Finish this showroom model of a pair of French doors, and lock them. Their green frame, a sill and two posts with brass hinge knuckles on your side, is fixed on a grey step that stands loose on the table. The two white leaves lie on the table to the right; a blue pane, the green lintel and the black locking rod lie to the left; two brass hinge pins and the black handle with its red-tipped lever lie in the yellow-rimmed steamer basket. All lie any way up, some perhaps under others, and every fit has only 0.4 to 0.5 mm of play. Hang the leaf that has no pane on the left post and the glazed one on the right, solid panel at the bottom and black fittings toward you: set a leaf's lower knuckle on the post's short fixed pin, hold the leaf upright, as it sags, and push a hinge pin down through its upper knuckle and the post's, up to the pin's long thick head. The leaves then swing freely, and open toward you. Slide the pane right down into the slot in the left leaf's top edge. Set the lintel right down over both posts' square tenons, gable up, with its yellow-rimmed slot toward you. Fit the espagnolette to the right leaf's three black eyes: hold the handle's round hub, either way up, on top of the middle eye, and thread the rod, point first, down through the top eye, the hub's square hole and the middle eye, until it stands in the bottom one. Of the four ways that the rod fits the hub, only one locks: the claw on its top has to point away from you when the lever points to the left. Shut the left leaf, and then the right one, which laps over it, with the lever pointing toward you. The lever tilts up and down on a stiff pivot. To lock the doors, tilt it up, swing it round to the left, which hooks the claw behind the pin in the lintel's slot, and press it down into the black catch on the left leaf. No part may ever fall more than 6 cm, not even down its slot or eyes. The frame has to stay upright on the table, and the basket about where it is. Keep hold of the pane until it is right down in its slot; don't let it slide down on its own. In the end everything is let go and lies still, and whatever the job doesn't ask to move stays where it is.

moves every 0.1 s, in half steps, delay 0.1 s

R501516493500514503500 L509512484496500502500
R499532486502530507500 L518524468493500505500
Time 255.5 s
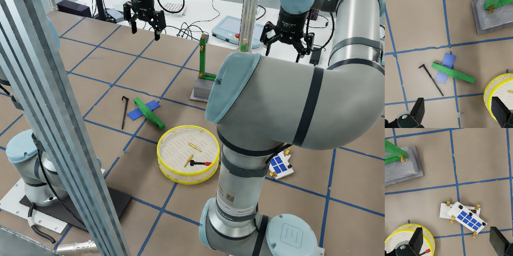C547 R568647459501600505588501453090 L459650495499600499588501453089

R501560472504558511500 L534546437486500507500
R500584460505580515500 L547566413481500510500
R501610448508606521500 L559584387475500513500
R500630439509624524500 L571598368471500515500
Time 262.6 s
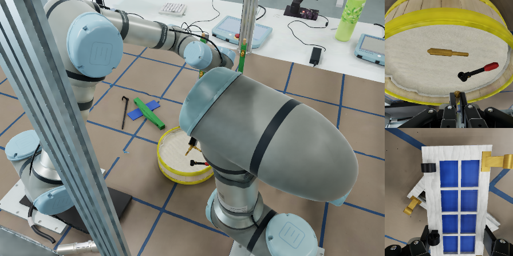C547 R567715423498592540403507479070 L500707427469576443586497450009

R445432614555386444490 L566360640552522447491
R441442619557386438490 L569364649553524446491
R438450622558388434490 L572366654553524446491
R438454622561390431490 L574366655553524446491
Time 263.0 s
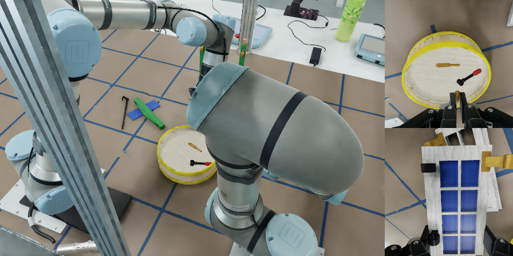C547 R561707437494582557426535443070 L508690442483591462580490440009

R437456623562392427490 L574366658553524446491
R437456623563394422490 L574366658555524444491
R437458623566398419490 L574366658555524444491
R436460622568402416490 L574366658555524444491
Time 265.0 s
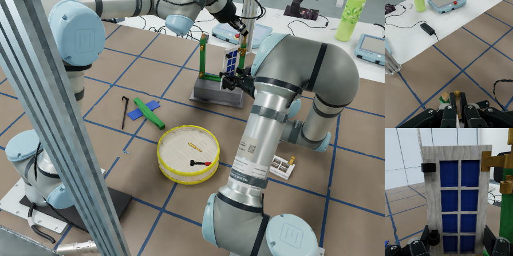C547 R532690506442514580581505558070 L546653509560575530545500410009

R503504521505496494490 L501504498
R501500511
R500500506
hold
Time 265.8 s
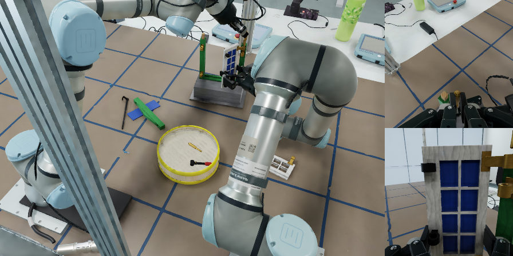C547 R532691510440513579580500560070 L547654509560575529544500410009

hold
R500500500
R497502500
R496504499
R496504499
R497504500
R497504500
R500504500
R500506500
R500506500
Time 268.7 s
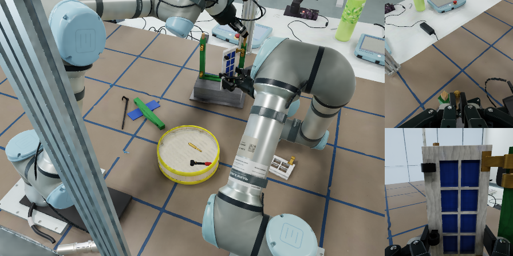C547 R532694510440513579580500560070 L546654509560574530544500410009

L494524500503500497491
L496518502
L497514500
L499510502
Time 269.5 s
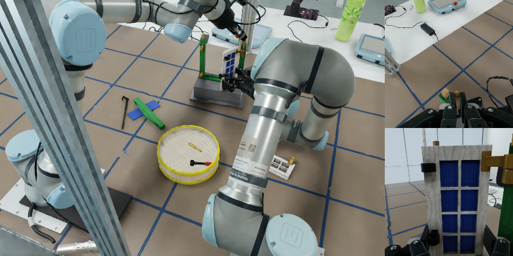C547 R532694510440513579580500560070 L546657509561573531544501410009

hold
hold
hold
hold
hold
R501500498
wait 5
L500500500
L498502499
L498504499
L498506499
L500506500
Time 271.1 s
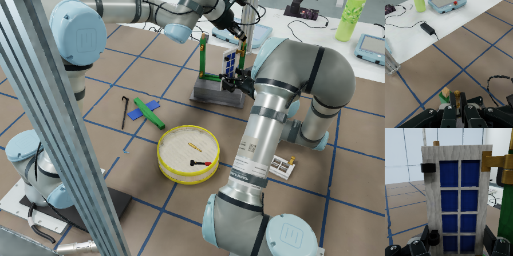C547 R532694510440513579580500560070 L546658509561573531544500410009

L500506500
L500506500
L500508500
L500510500
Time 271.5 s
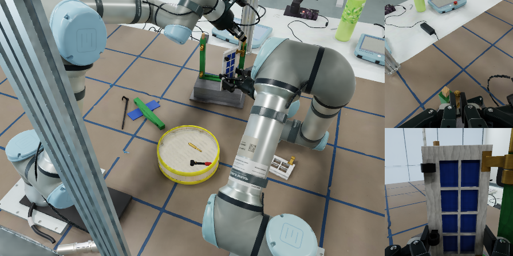C547 R532694509440513579580500560070 L546658509561573531544500410009

L500510500
L500508500
L500508500
L500506500
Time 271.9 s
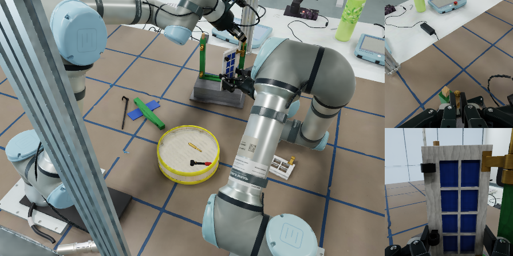C547 R532694509440513579580500560070 L546659509561573531544501410009

L498506499
L498506499
L498506499
L498506499
L498506499
L498506499
L498506499
L498506499
L498506499
L498506499
L500498500
L500492500
L500492500
L500492500
L500492500
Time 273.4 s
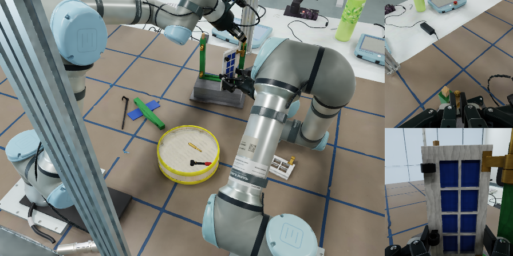C547 R532695509440513579580500560070 L546659509561573531544500410009

L500492500
L500492500
L500494500
L500496500
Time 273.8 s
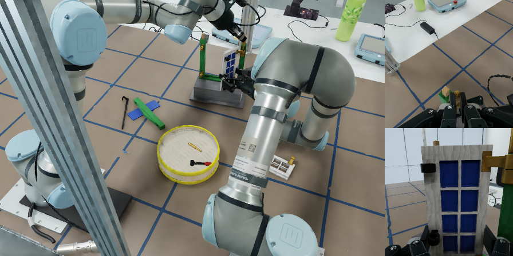C547 R532694509440513579580500560070 L546658509561573530544500410009

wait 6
L501502498
L501504496
L501502496
L501502496
L500504497
L501504498
L501506498
L501506498
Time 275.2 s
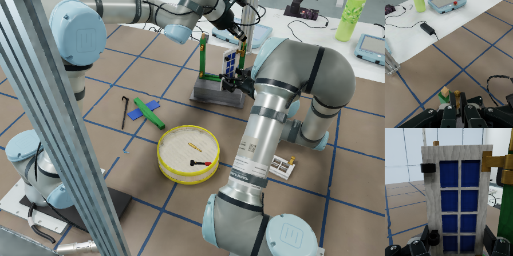C547 R532694510440513579580500560070 L546658509561573531544500410009

L500508500
L500510500
L500512500
L500512500
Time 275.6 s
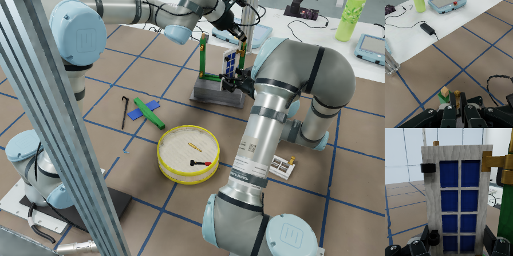C547 R532694510440513579580500560070 L546658509561573531544501410009

L500510500
L500508500
L500506500
L500506500
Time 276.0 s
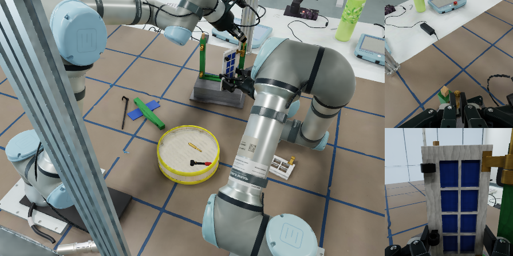C547 R532694510440513579580500560070 L546659509561573531544501410009

L500506500
L500504500
L500504500
hold
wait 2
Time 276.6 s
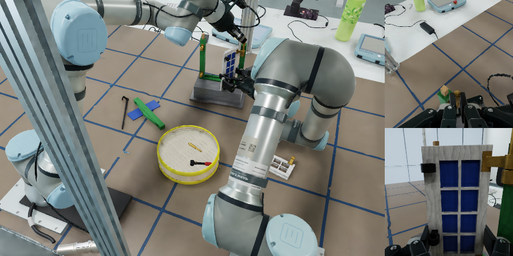C547 R532694510440513579580500560070 L546660509561573531544500410009

L500502500
L499504502
L499506502
L499506502
L499508502
L499508502
L499508502
L499508502
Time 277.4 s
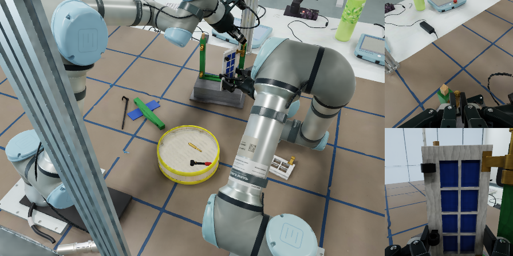C547 R532694510440513579580500560070 L546661509561573531544500410009

L499508502
L500508503
L500506503
L499506502
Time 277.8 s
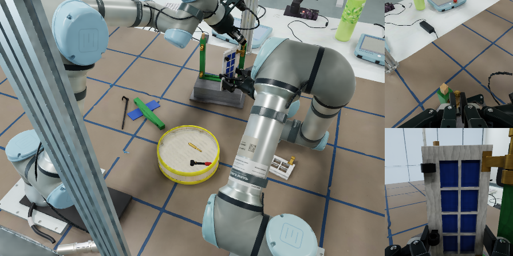C547 R532694510440513579580500560070 L546662509561573531544500410009

L499506502
L499508502
L499508502
L499508502
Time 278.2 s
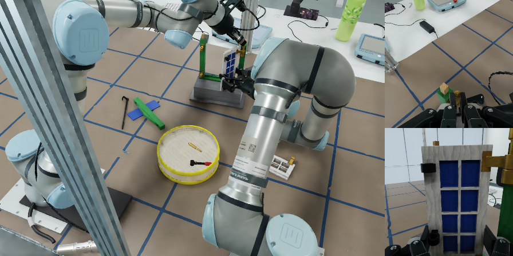C547 R532694510440513579580500560070 L546662509561573531544500410009

L499506502
L499506502
L499506502
L499506502
L499506502
L499506502
L497506500
L497506500
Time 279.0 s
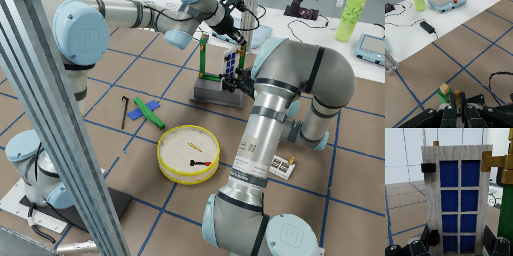C547 R532694510440513579580500560070 L546663509561573531544501410009

hold
hold
hold
hold
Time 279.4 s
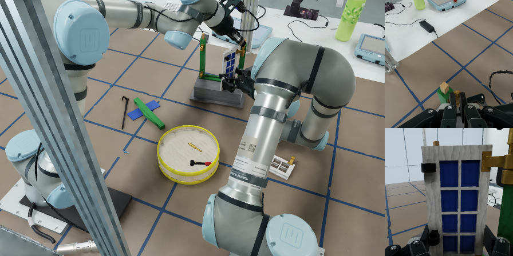C547 R532694510440513579580500560070 L546663509561573531544500410009

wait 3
L502500501
L502502501
R500502500 L502504501
L502504501
L502506501
L502508501
L500510500
L500508500
L500510500
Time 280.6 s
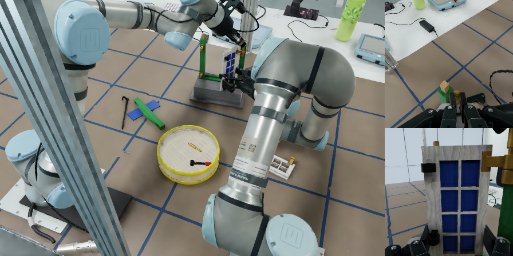C547 R532694510440513579580500560070 L546664509561573531544500410009

L500510500
L502510501
L502510501
L502508501
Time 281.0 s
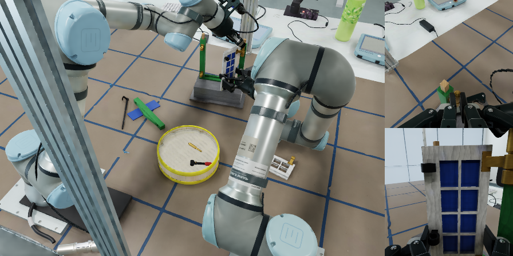C547 R532694510440513579580500560070 L546665509561573531544500410009

L502504501
L500504500
hold
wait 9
R500502500500500500514 L500504500497500500514
